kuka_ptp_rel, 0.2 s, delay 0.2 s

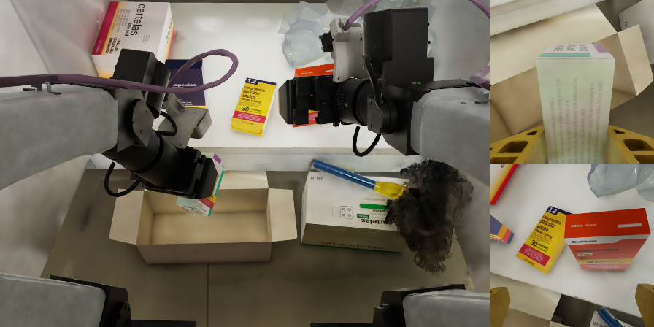R joints 8 71 35 -5 -14 1, 338 -97 275, 70 33 -64, 29 -94 -17, 90. L joints -9 75 35 -33 17 5, 231 93 194, 22 -34 -92, -32 -91 26, 38. Camera -89 3 711, 57 2 -82, 2 -100 -1

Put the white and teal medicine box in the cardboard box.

R: PTP_REL {A1 -0.11, A2 0.13, A3 -0.51, A4 1.68, A5 0.32, A6 -0.78}
R: GRIP(90.7)
L: PTP_REL {A1 -0.96, A2 1.93, A3 0.44, A4 -0.57, A5 -3.38, A6 -3.34}
L: GRIP(35.4)
